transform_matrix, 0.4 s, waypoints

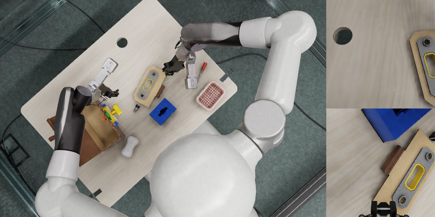R 339 -202 78, -2 49 -87, 51 76 41, 18. L 463 28 104, 6 -40 -92, -98 -19 1, 69. Camera 182 -22 1421, 5 -4 -100, -67 -74 0
right matrix: -0.861 0.508 -0.024 0.339 0.433 0.757 0.489 -0.202 0.267 0.410 -0.872 0.078; gripper: 0.018
left matrix: 0.176 -0.982 0.062 0.463 -0.899 -0.186 -0.396 0.028 0.401 0.014 -0.916 0.104; gripper: 0.069

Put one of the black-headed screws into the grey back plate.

right matrix: -0.642 0.764 -0.067 0.355 0.579 0.540 0.611 -0.188 0.503 0.353 -0.789 0.078; gripper: 0.000
left matrix: 0.175 -0.983 0.062 0.463 -0.899 -0.185 -0.397 0.028 0.401 0.013 -0.916 0.104
